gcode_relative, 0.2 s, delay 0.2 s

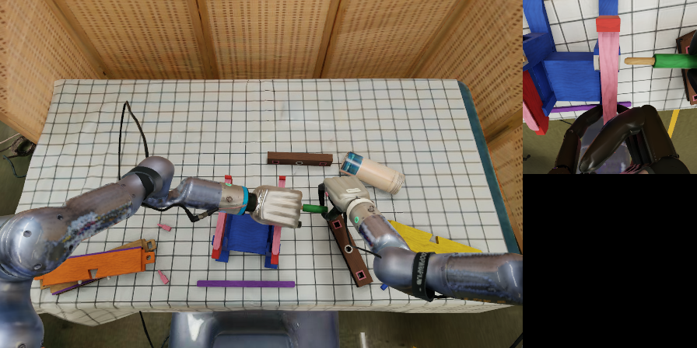R 408 -176 114, -24 57 -78, 97 8 -24, 18, tips -20 101 105, -40 118 133, -40 85 90, -52 87 72, -66 87 59. L 371 -63 149, -24 3 -97, -11 -99 -1, 15, tips 14 98 105, 39 114 134, 33 85 81, 45 87 64, 61 89 53. Camera 204 -32 850, 37 1 -93, 1 -100 -1

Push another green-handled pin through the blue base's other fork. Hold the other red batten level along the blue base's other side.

T1 G91 G1 X0.0 Y0.0 Z0.0 A0.0 B0.0 C0.0 S0.0
T2 G91 G1 X0.5 Y0.4 Z-2.8 A0.1 B0.0 C-0.2 S0.0
